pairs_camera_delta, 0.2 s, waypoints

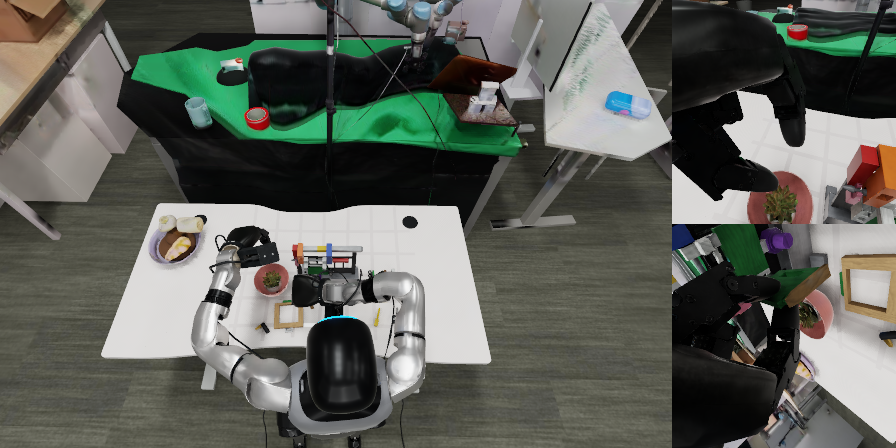R -79 207 1057, 4 12 99, -98 22 1, 5, tips -8 82 124, 3 96 123, -44 50 62. L -202 87 1035, 39 55 74, -31 83 -46, 30, tips -15 -67 126, -15 -108 125, -52 -47 58. Camera 1138, -1 -57 -82

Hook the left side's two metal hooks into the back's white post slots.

R: position x=-2 y=-1 z=+13 rotation rx=+0.1 ry=+3.0 rz=+6.4 grip=-5 index index_x=+0 index_y=+0 index_z=+0 | L: position x=+0 y=+0 z=+0 rotation rx=+0.0 ry=+0.0 rz=+0.1 grip=+4 thumb thumb_x=+0 thumb_y=+0 thumb_z=+0 index index_x=+0 index_y=+0 index_z=+0
